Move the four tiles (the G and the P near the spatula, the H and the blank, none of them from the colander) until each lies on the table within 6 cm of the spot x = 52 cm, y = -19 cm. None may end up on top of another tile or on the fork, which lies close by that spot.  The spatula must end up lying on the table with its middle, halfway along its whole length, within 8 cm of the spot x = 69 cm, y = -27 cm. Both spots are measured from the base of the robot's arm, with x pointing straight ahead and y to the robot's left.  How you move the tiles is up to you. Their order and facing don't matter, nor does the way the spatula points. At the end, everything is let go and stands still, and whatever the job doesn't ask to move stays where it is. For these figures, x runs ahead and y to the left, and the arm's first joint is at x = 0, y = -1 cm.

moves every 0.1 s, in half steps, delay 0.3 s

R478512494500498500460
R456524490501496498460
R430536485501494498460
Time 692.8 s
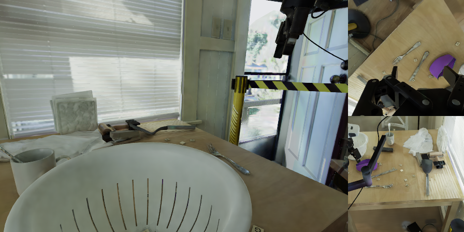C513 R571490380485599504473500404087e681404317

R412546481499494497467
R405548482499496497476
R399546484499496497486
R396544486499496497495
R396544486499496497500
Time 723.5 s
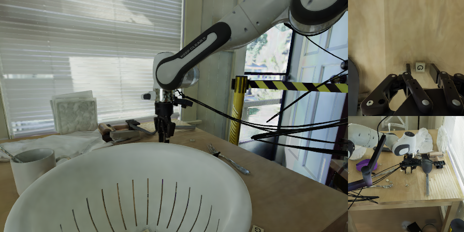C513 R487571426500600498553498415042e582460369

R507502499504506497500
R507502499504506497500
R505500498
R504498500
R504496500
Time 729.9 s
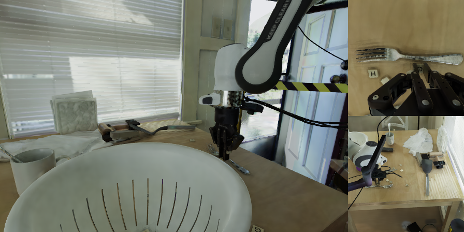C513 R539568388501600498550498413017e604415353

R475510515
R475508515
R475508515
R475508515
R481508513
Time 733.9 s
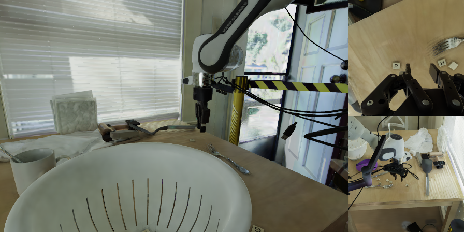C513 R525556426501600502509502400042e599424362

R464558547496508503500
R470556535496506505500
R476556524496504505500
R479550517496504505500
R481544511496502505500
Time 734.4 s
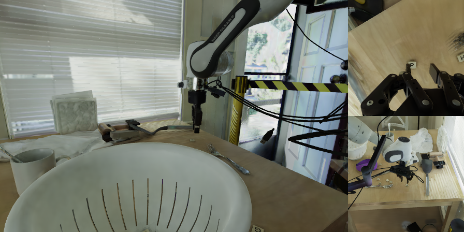C513 R521561435502600502502502400042e595432367

R482542509496502505500
R482540509496502505500
R483538508496502505500
R483536508497502505500
R483536508497502505500
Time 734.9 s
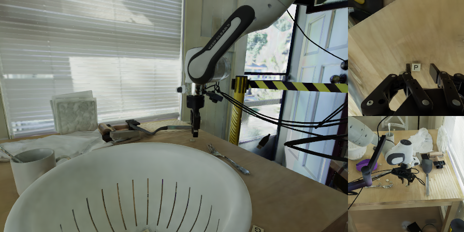C513 R520566437503600501501501400042e593437368

R483534508497502505500
R483532508497502507500
R482530509497502507500
R482526509497504507500
R482526509497502507500
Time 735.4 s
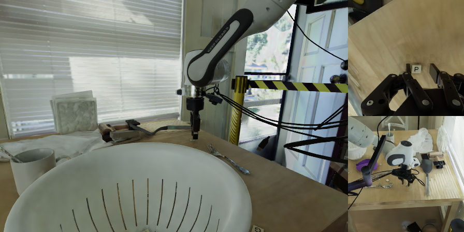C513 R520568437503600501501501400042e592438369

R483524508497502507500
R483526508497502507500
R484524506497502505500
R486518507
R491510505
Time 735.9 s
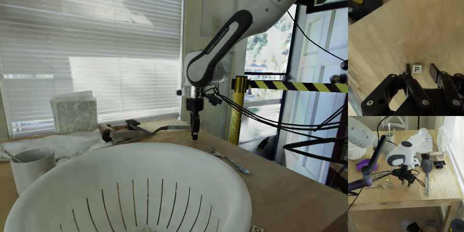C513 R520569437503600500500500400042e592439369

R495502502
R498496499
R501494498
R502494496
R504496497
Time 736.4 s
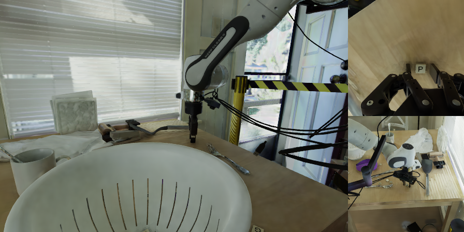C513 R518572438500600499499499400042e591442371

R504496497
R504496497
R504496497
R504496497
R504496497
R504496497500500500460
R504496497500500500460
R504496497500500500461
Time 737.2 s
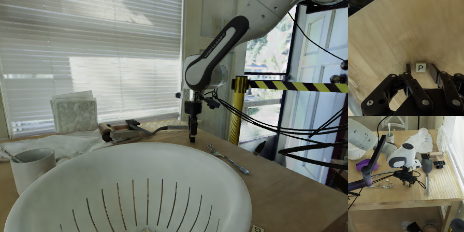C513 R518572438500600499499499400042e591442371

R506498496500500500471
R506500496500500500480
R504500495500500500483
R503484499500500500483
R500468500500500500483
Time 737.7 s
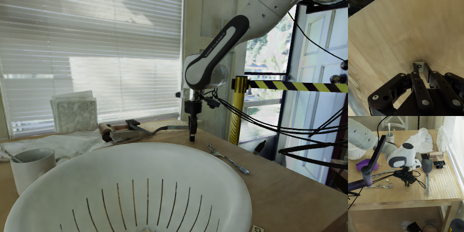C513 R518571438500600500499500400017e591442371

R503442484500502500490
R509424467500504500490
R518426438499510497490
R524434416499516497490
R530446404498522495490
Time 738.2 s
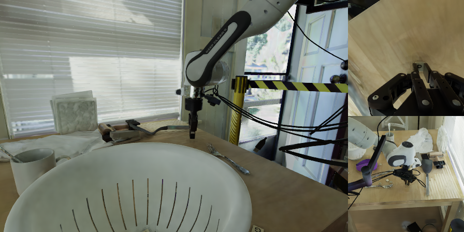C513 R518567438499600500499500400017e593438369

R534462399500524496490
R535474402502528496490
R534482403503528499490
R534492403503528499490
R533498405503528499490
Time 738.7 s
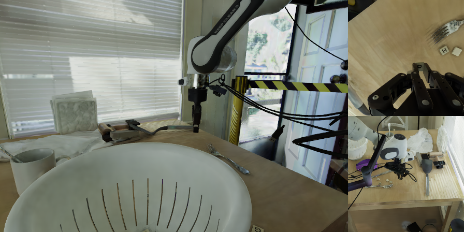C513 R520557423500600498492498400017e597426362

R533502407503528499490
R528514412504526500490
R524522421504522500490
R520524439504518500490
R511532463503514499490
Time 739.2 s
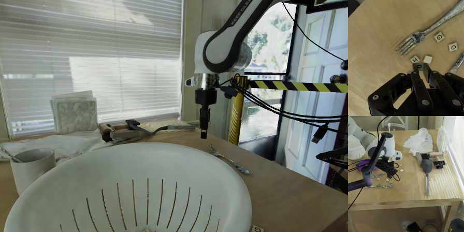C513 R525557405500600498479498402017e600418353

R506534483503512499490
R499532497504510500490
R493534506504508500490
R488534507504506500490
R485534508503506499490
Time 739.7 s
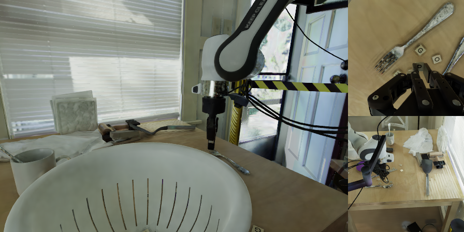C513 R530562394500600498473498404017e601416350

R482532509502506501490
R482532509502506501490
R481528509502506501490
R481526509
R480524510
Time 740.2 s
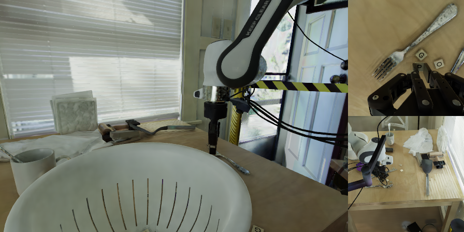C513 R531566393500600499472499404017e599418350

R478524509
R478520509
R478518509
R476514509
R476512509
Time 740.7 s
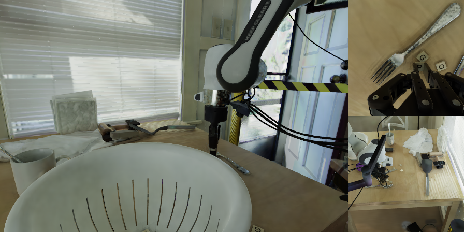C513 R532568393500600499471499404017e598419351

R476512509
R475512510
R478512509
R483510508
R491508505
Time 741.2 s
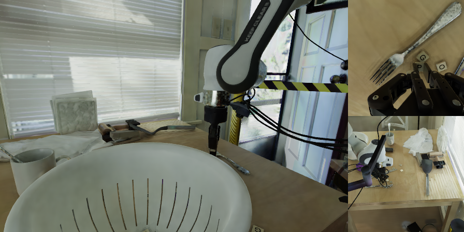C513 R531569393500600499471499404017e598419351

R496504503
hold
R503496499
R504494497
R504494497
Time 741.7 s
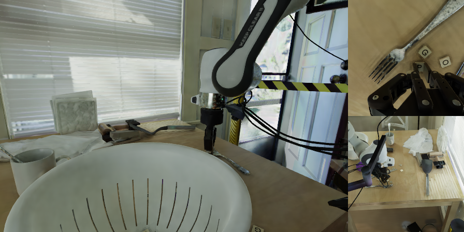C513 R528571395500600499470499405017e596422352

R504494497
R504496497
R505496498
R504496500
R504496500
R504496500500500500514
R504496500500500500515
R505496498501500498514
R505496498501500498507
R505480498
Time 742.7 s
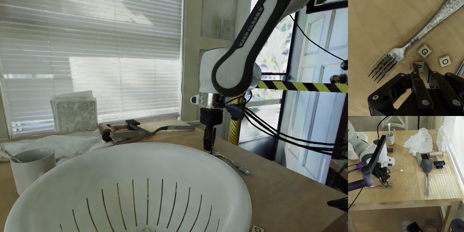C513 R528571394500600499470499405021e596422351

R504464500
R494440522502494501500
R485420542502490501500
R476426561503482504523
R468438578503474504523
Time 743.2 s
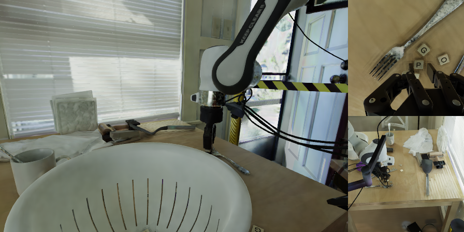C513 R528569395499600500469500405032e596421351

R461456588504470506519
R470478574503474504511
R463490573503472504500
R455498576503470504500
R447502585502466505500
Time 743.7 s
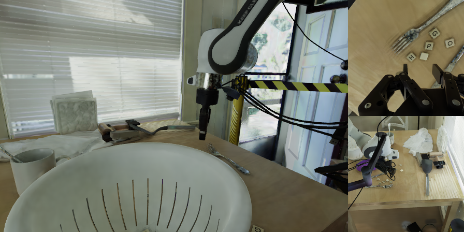C513 R523555405495600503477502403053e601417351

R454508574501472503500
R452512579502472505500
R447514584502470505500
R442514590503466508500
R449516575502472505500
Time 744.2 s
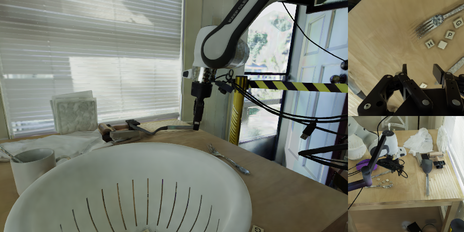C513 R518551418490599505491504400054e601419356

R449518580502472505500
R446520583501470507500
R440520591503466508500
R448522577501472507500
R448526582501472507500
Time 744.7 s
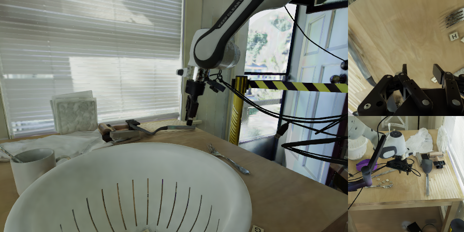C513 R511550430485599507505508400054e599425363

R445528585501472507500
R439528593500468509500
R450528578501474507500
R448534582500476509500
R447540585500476509500
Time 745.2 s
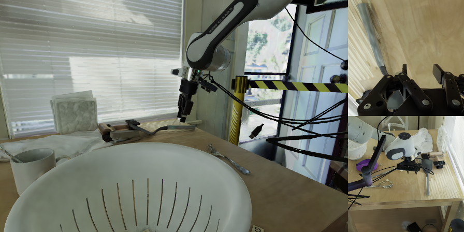C513 R504550443479598507520512403054e597433370

R441542592500474509500
R453538577501478507500
R458552571499484506500
R466558559500488504500
R468560554500490504500
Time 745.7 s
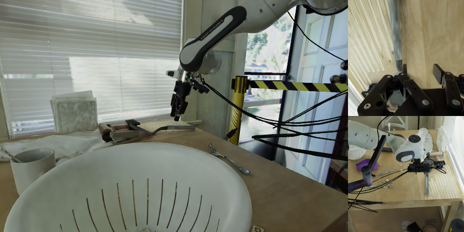C513 R497552456475597506532514406054e595446378

R476562542500492504500
R485558533499492502500
R492552523499494502500
R495542520499494502500
R497536516499494502500
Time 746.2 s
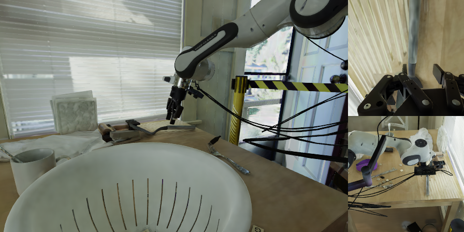C513 R492558463473596506535515408054e592459382

R498534514499494502500
R499534513
R501534512
R502534510
R502528510
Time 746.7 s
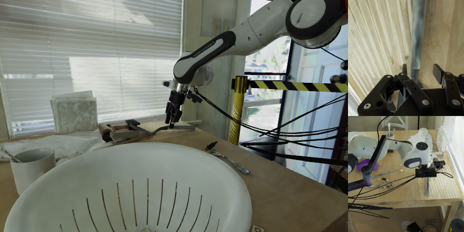C513 R491564464473596506535515408054e591466382

R502524510
R501520512
R501518512
R501518512
R502520510
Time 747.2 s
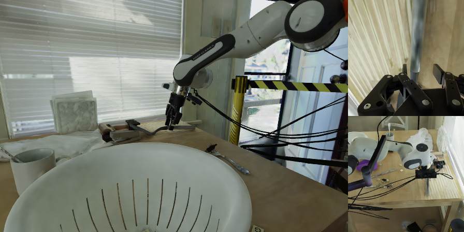C513 R491566464473596505535515408054e591468383

R502518510
R502510510
R501502507
R498496504
R496494498
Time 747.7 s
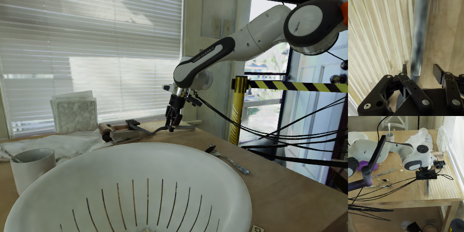C513 R491569465473596505537515408054e591471383

R497496496
R500498496
hold
hold
hold
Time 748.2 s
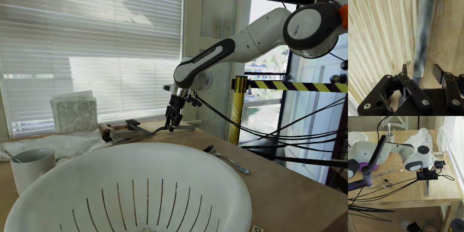C513 R491568466472596504538515409054e592473384

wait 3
R504500497500500500460
R503500499500502500460
R503498499500502500460
R502496501500502500460
R501496503500502500467
R502496501500502500477
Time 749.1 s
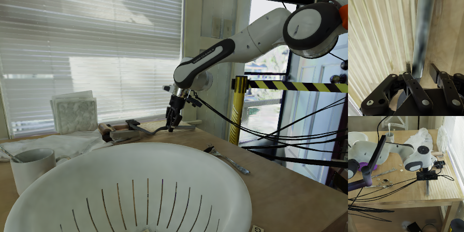C513 R491569466472596504538515409037e592473384

R502496501500502500478
R502496501500502500478
R499484502500502500478
R499470502
R499448497
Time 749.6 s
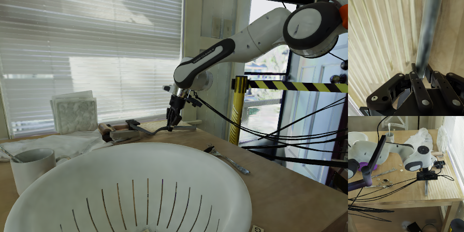C513 R491569465472596504538515409022e592472384

R504432491
R518428466500498500490
R533432445
R536450442
R547468427498496499490
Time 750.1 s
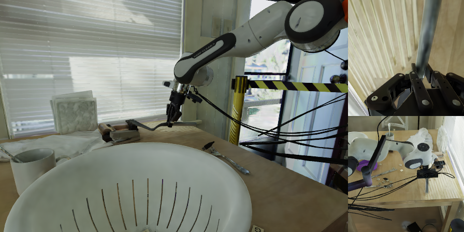C513 R491562466472596505538516409022e592467383

R554480417
R550490422497496501490
R551500416496494503490
R547508414496494505490
R538510423496494505490
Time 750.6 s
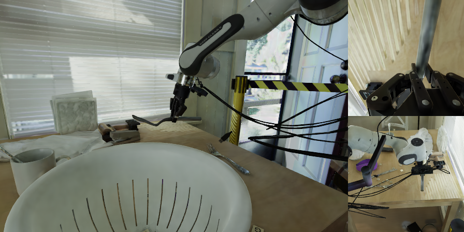C513 R497556457473596506539516410022e596449380

R529520438497494505490
R517524455499494506490
R506524469499494506490
R496524480499494506490
R488520492499494506490
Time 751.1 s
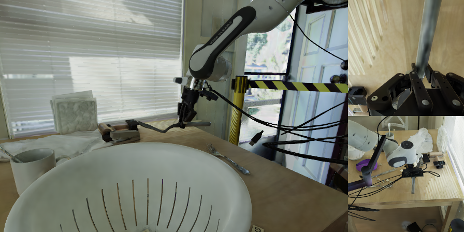C513 R506559444474597504540514410022e599438377

R483516499499496506490
R479512503499496506490
R476514504500496509490
R473518505500496509490
R472520507500496509490
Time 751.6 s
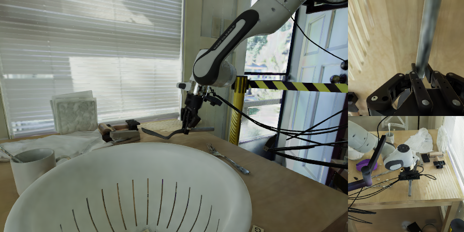C513 R509564441475597504541514410022e600437376

R472520507499496506490
R472520507499496506490
R470514508498496508490
R469510510500496509490
R468506512500496509490
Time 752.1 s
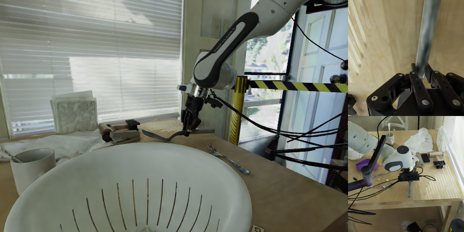C513 R510566440475597504541514410022e600438377

R468504512500496509490
R469504510500496509490
R469504510500496509490
R472506509499496506490
R478506509
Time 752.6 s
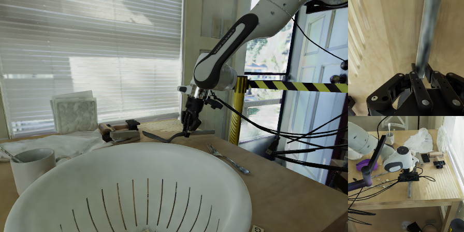C513 R510567440475597504541514410022e599438377

R485504508
R491502505
hold
hold
R504498495
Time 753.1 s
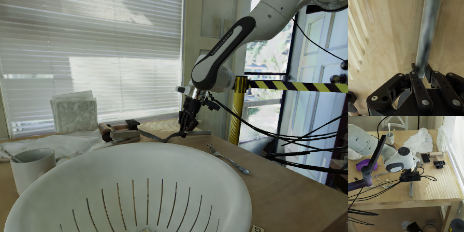C513 R506568441471596503542516411022e599441378

R507498494
R507498494
R507498494
R506498496
R506496496
R504496497
R504496497
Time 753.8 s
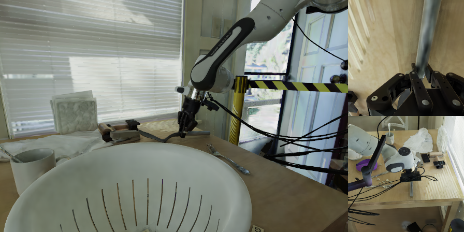C513 R505568442471596503542516411022e599442379

R504496497500500500531
R503496499500500500531
R503496499500500500531
R504498497500500500522
R506488496500500500514
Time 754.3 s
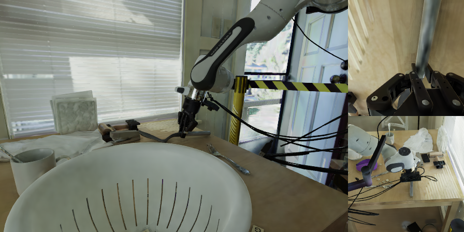C513 R506568442471596503542515411026e599441379

R506476496501500498505
R506450496500500500535
R506426496500500500535
R506408496498500499532
R507400494498502499523
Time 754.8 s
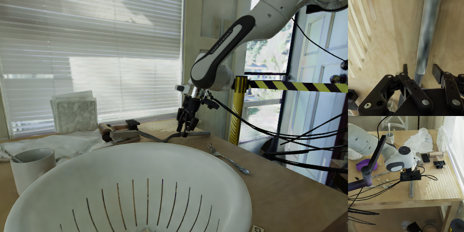C513 R505566442471596503542516411054e599440378

R508410493498502499515
R508424493498502499506
R509456491
R506482492
R505502494
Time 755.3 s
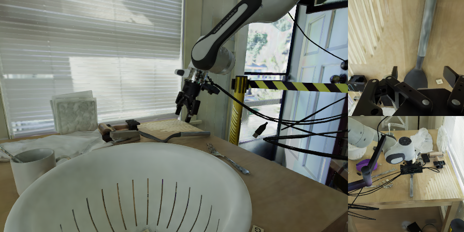C513 R505549442471596503544516411087e603432375

R502510496
R501508498
R500506500
R497504501
R497504501
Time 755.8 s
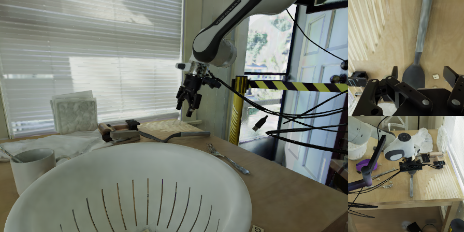C513 R506545441472596502544515412087e604428373

R496502503
R496502503
R496502503
R498502504
R498502504
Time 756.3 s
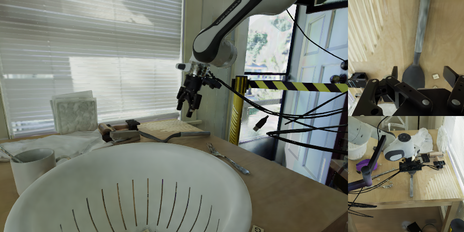C513 R506545441472596502543514411087e605428373

R498502504
R498502504
R498502504
R498504504
R499504502
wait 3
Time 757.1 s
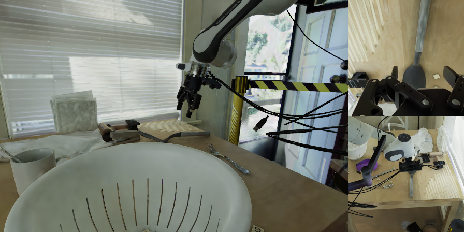C513 R506545441471596502542515411087e605428373

hold
hold
hold
hold
hold
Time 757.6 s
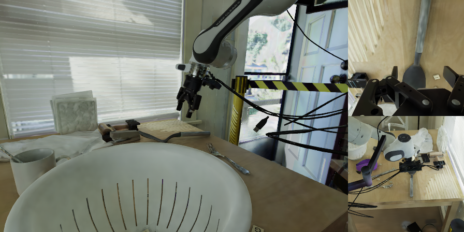C513 R506546441472596502543515411087e604429373

done
